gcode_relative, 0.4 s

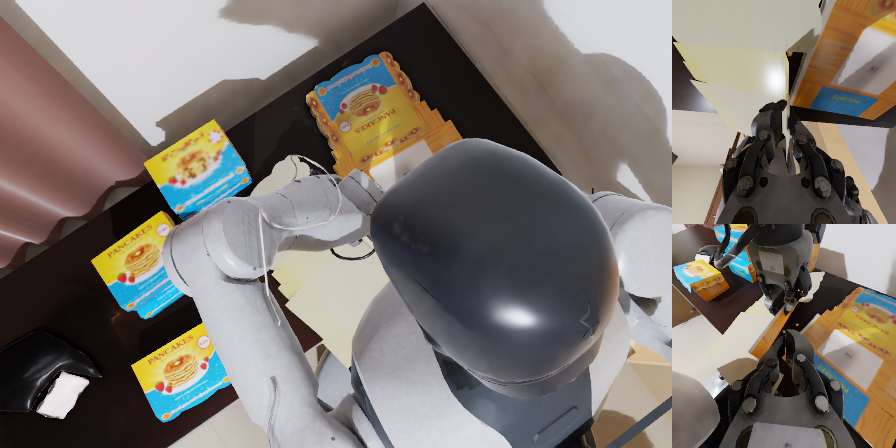R 195 -73 159, 70 61 -38, 65 -76 -5, 0. L 267 -15 118, -2 -5 -100, 17 -98 4, 1. Camera 110 139 1423, 14 -10 -99, -57 -82 0

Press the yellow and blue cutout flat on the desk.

T1 G91 G1 X-3.2 Y4.2 Z1.2 A0.0 B-0.3 C0.0 S0.0
T2 G91 G1 X-0.1 Y0.5 Z-10.6 A0.0 B0.0 C0.0 S0.0
